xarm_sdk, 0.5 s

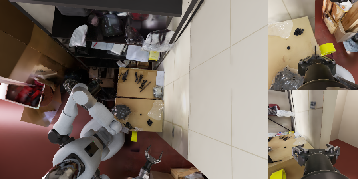R 420 -342 179, 92 27 -29, 28 -96 0, 102. L 361 -104 62, 23 -40 -89, -86 -50 0, 3. Camera 497 26 1415, 8 9 -99, 75 -66 0
right.set_servo_cartesian([420.5, -341.7, 179.0, -179.5, -73.3, 15.5])
right.set_gripper_position(850)
left.set_servo_cartesian([360.5, -103.6, 62.0, 179.9, -27.3, -59.7])
left.set_gripper_position(28)

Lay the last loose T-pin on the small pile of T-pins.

left.set_servo_cartesian([361.5, -102.9, 88.0, 180.0, -27.5, -59.7])
left.set_gripper_position(0)
